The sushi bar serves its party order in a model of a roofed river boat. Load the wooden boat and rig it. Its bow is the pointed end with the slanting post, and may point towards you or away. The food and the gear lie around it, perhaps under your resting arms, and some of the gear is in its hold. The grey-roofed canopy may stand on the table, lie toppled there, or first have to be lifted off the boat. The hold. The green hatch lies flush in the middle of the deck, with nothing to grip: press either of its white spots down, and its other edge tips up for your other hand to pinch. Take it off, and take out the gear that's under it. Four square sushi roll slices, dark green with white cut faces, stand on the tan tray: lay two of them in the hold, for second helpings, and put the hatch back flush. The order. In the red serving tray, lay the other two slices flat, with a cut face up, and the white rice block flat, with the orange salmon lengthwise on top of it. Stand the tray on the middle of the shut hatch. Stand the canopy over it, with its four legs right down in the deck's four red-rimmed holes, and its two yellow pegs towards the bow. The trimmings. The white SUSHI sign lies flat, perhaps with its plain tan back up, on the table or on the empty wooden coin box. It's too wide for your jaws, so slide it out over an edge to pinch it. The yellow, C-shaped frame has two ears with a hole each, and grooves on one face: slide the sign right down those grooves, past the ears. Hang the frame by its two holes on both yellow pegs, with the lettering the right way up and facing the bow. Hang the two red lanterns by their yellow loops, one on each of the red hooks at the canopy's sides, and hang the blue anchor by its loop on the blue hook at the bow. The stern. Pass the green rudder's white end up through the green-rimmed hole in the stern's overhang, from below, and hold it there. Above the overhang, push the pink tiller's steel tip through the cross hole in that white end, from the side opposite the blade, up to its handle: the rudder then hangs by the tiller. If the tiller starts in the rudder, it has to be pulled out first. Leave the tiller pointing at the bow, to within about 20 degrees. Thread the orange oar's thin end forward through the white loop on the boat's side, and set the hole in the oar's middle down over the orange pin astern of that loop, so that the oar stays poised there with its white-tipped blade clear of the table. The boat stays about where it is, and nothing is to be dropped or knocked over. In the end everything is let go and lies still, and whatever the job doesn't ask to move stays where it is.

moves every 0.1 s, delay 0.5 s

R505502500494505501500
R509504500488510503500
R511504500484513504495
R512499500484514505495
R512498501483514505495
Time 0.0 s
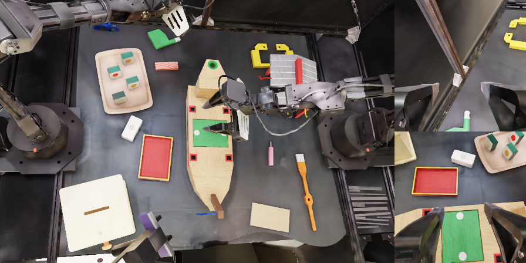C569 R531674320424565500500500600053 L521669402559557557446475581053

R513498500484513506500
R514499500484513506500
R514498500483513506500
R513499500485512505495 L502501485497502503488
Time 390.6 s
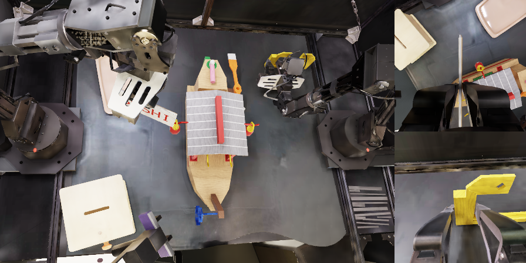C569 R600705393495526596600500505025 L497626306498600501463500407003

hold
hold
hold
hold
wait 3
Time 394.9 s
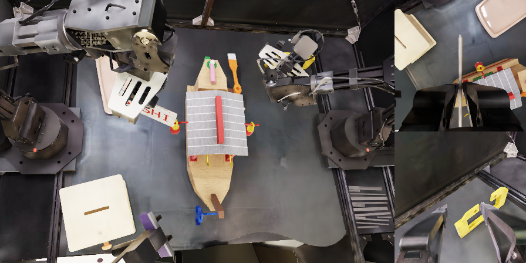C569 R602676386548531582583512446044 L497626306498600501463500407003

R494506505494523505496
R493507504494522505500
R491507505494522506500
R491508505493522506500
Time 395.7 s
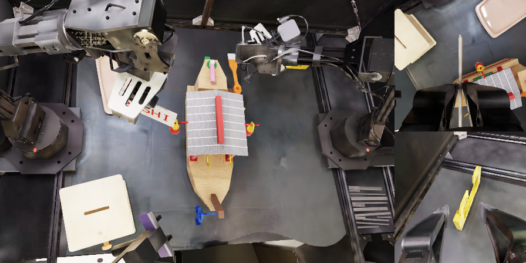C569 R600681386579544542543508410041 L497626306498600501463500407003

R494517509500508502500
R496513509501506502500
R497510509502505502500
R497507508502505502500
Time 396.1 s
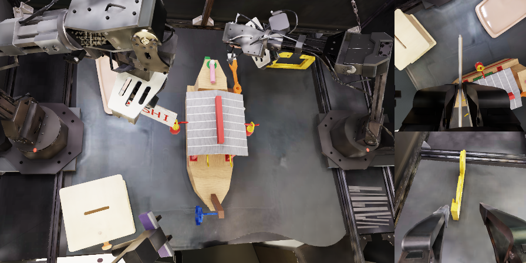C569 R597686386584550520522501402041 L497626306498600501463500407003

R498506508502504501500
R498506509502504501500
R498505508502504501500
R499505508502504502500
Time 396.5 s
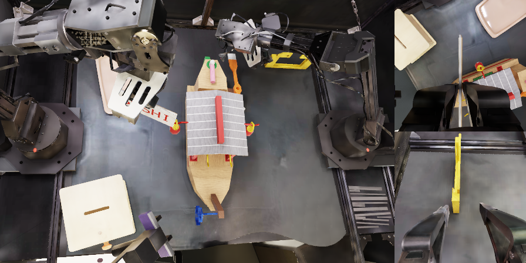C569 R595694388585552509511498401041 L497626306498600501463500407003

R499502507502503502500
R500500507502503502500
R499497507502502502500
R499498506502502501500
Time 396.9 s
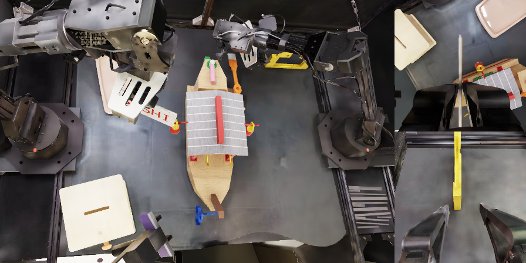C569 R594697389585552506508498400041 L497626306498600501463500407003

R499497506502502501500
R500497506502502501500
R500497506503501502500
R500497506502501502500
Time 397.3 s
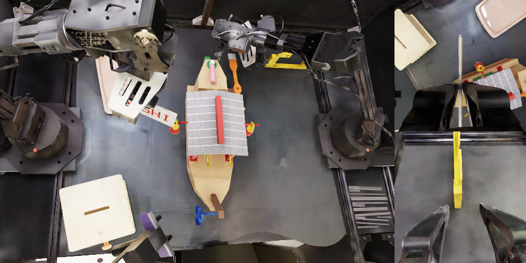C569 R594698389585552504507497400041 L497626306498600501463500407003

R501497506503501501500
R501496505
R501496505
R501496505
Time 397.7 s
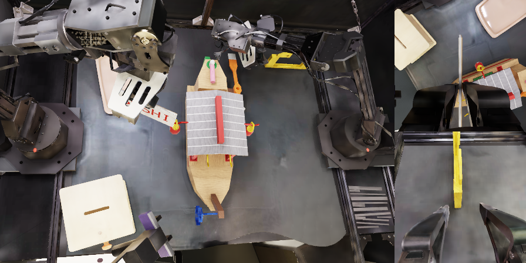C569 R594698389585552504506497400041 L497626306498600501463500407003

R501497505
R509504508503502501500
R516510509503503502500
R517510510503503502500
R517506510503503502500
R514502508503502502500
R513500507504502502500
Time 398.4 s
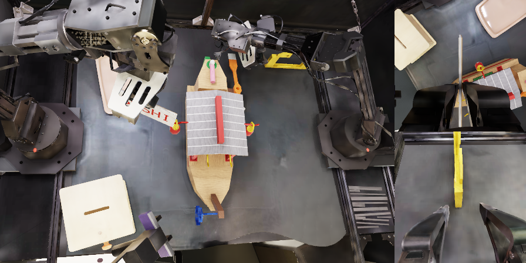C569 R594698389585552504507497400041 L497626306498600501463500407003

R511499507504502503495
R510497507503501502495
R508496507503501502500
R508496506503501502500
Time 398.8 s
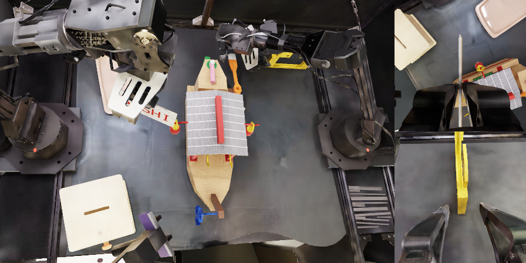C569 R599705390586551503505498400041 L497626306498600501463500407003

R506495506503501502500
R504494506503501502500
R502492506503502502500
R501494505503501502500
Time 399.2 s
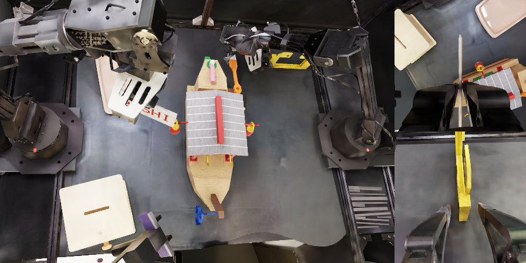C569 R603707391586552503505498400037 L497626306498600501463500407003

R500495504
R500495504
R500493504
R499493504
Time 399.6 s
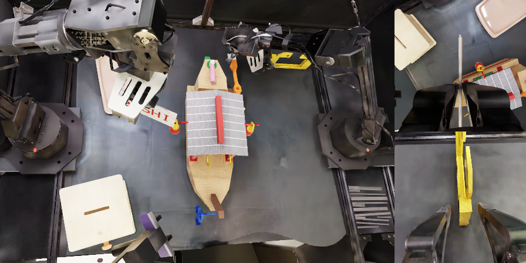C569 R604708391585552503505498400036 L497626306498600501463500407003

R499493505
R499493505
R499494504
R499493504
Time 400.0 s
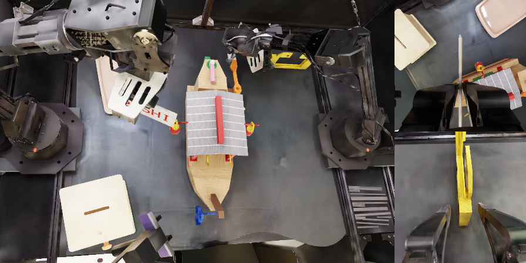C569 R605708391585552504505498400036 L497626306498600501463500407003

R500493504
R499493504
R499493505
R499493504
R499493505
R499493505
R499493505502501501463
R499493505502501502463
R499493505502501502477
R499493505502501502488
R499493505502501502488
R499494505502501502488
R499493505502501502490
R499493505502501502490
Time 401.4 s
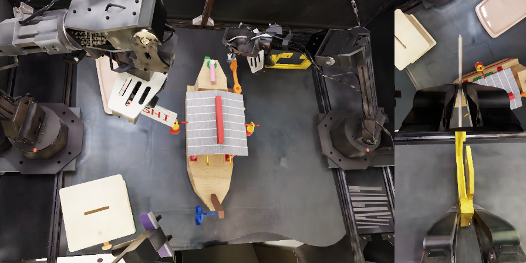C569 R605708391586552503505498400012 L497626306498600501463500407003

R499493505502501502490
R498493505502501502490
R498493505502501502490
R499493505502501502490
R499494505502501502490
R499494506502501502490
R499494505
R499493506502501502490
R498493505502501502490
R499494506503501502490
R499493506503501502490
R497479505502499503490
R494464505501497504490
R493457505502496504490
R486461502501490506490
R477466499500484508490
R471470496499479509490
R470475495499478509490
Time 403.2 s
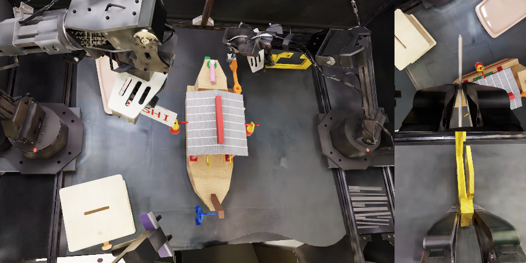C569 R605706391585552503506497400012 L497626306498600501463500407003

R471476495499478508490
R472475494499478508490
R473474493500477508490
R473474493500477508490
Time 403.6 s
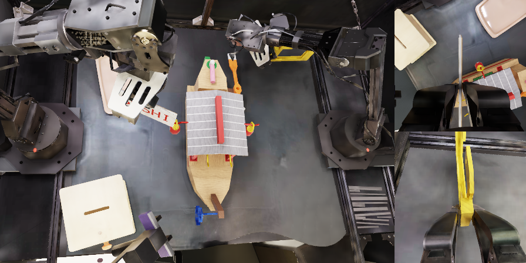C569 R600696390581557512519494402012 L497626306498600501463500407003

R472473491500477507490
R473473491500478506490
R472472489500477506490
R474473488500477506490
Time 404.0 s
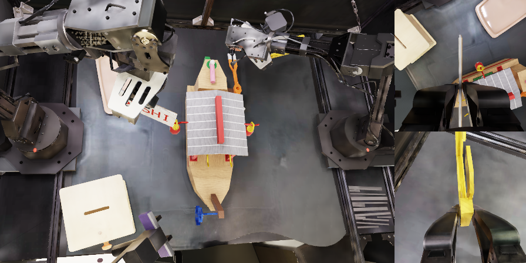C569 R590691387571564530545492411012 L497626306498600501463500407003

R473471487501477506490
R474471486501477505490
R474470485501477505490
R475470484502477505490
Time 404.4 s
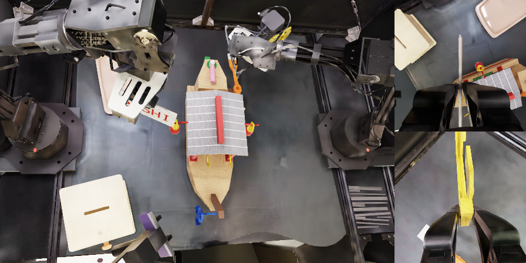C569 R581685383556569545568492427012 L497626306498600501463500407003

R475470483503477505490
R476471481503476504490
R476470480503477504490
R476471480503477505490
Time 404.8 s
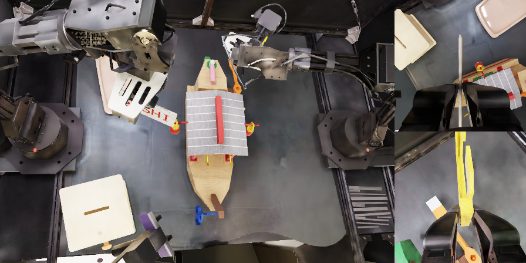C569 R572678377539572557586493450012 L497626306498600501463500407003

R476471480504477505490
R476472479505476505490
R475473477505477505490
R475473477505477505490
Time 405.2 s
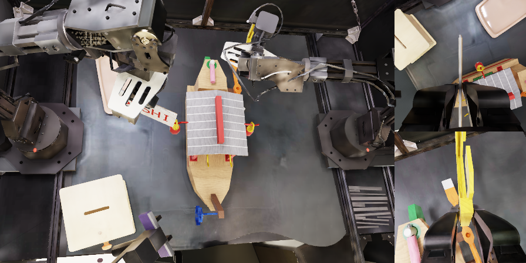C569 R564671370520573565597495476012 L497626306498600501463500407003

R475475475506477505490
R475475473506477505490
R475476471506477505490
R474478470507477505490
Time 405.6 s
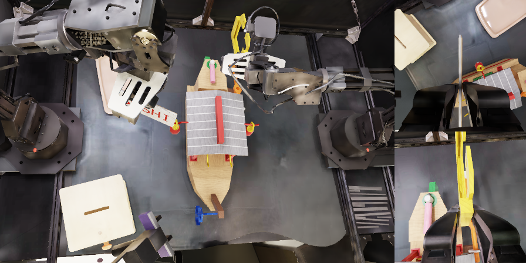C569 R557664361499572570600497504012 L497626306498600501463500407003

R474480467507477506490
R474481466506476506490
R475483464506477506490
R476484465506478506490
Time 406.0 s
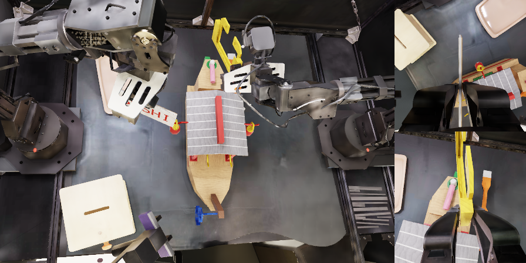C569 R549658351478568569595499532012 L497626306498600501463500407003

R482487475504484506490
R483488473504485506490
R482490470504483506490
R484490472504485505490
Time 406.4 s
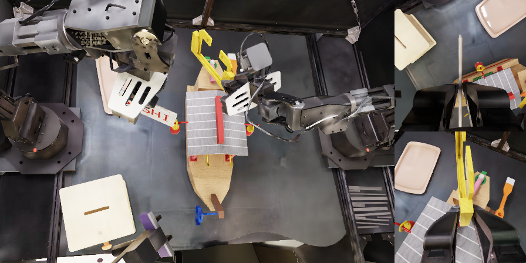C569 R541655339457563564583499556012 L497626306498600501463500407003

R485491469503484505490 L507499498
R484492466503483506490 L514499496
R485493468503485505490 L515498496
R487493465503485505490 L516497496
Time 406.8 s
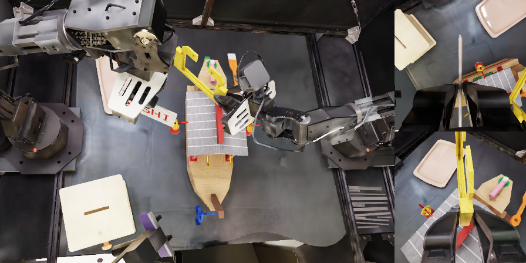C569 R535654329442559556569500572012 L497626306498600501463500407003

R488495466502485505490 L515497496
R489496467502485504490 L515498495
R492497476502489503490 L510497496
R494497488501494502490 L512497495
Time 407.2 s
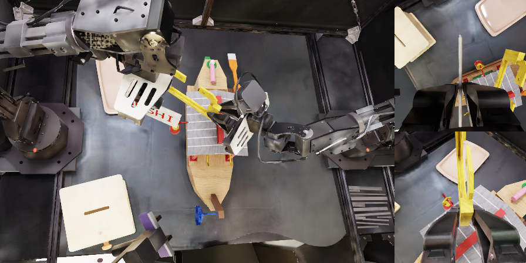C569 R531654317430555546555499584012 L500626305498600501463500407003

R495495496501497502490 L514498495
R496495499 L515498494
R496494499 L510498496
R496495499 L508498496
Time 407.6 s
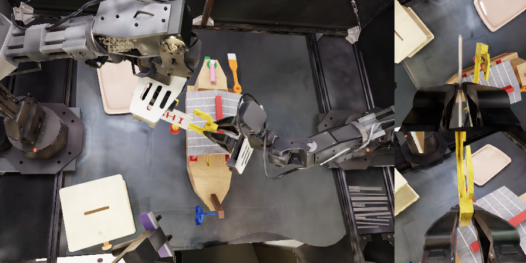C569 R528655306422552535540499591012 L505626305497600501464500407003

R497494499 L507498496
R497495499 L507498496
R496495499 L508498496
R496495499 L508498496
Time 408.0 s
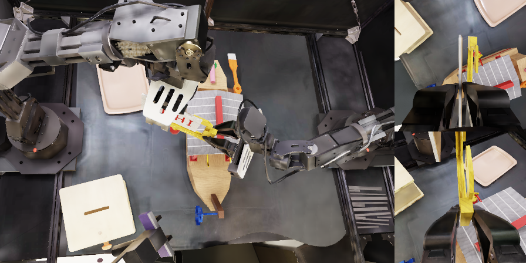C569 R528655304421551533537498593012 L509626304497600501464500407003

R496495499 L507498496
R497494499 L504497497
R496494499 L502497498
R497495499 L501497497
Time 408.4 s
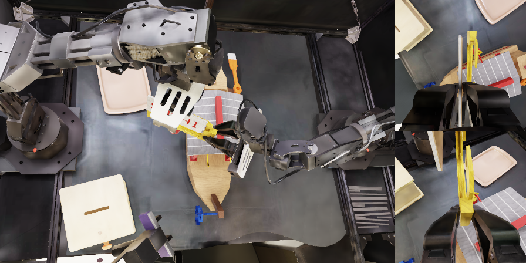C569 R528655304421551533537498593012 L512626303497600501464500407003

R497495498 L500497498
R497495499 L500497499
R497496499 L499497498
R497495499 L499497498
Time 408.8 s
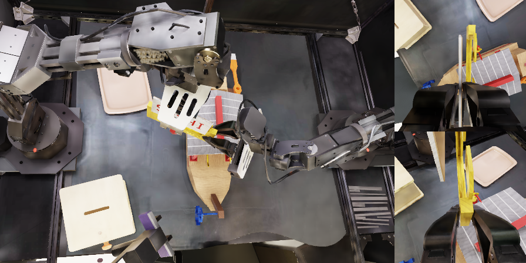C569 R528655304420551533537498593012 L514627303497600501464500407003

R497495500 L500497499
R497496499 L499496498
R497496500 L499497498
R497496500 L500497498
R498495500 L499497499
R497496500 L499497498
R497496499 L499497498
R497496500 L499497498
R497496500 L501499502500499499498
R497495500 L503501506
R497496500 L504504508
R498496500 L504505509500498500498
R498496499 L502504508
R499498499 L502504507500499499498
L502506507
L501505508
